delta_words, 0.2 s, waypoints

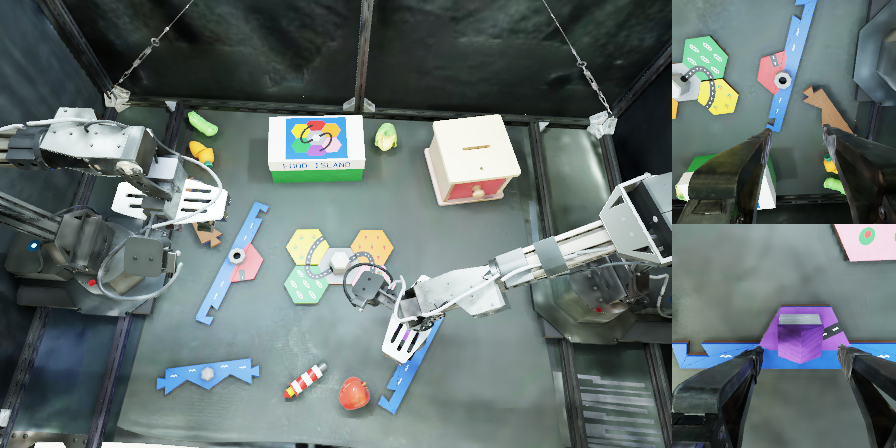R 144 837 158, -1 100 -1, 52 2 85, 58. L -214 640 284, 0 100 0, -100 0 8, 40. Camera 890, 1 91 41, 100 -1 0

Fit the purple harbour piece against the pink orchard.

R right 1 down 11 tipright 1 open 1 L right 0 tipaway 0 open 1
